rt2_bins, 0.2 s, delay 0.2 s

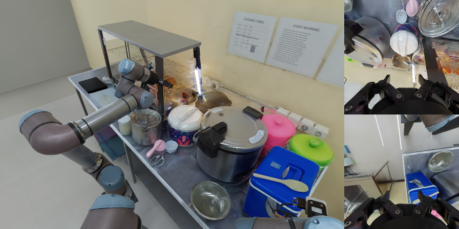R 371 -375 442, 49 -3 -87, 3 100 -2, 88. L 486 520 502, 80 2 -60, -14 98 -15, 87. Camera -53 -297 1062, 45 64 -63, 82 -58 0

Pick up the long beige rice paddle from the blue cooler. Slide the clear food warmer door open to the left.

0 128 128 128 128 128 128 0 118 164 134 139 113 133 0
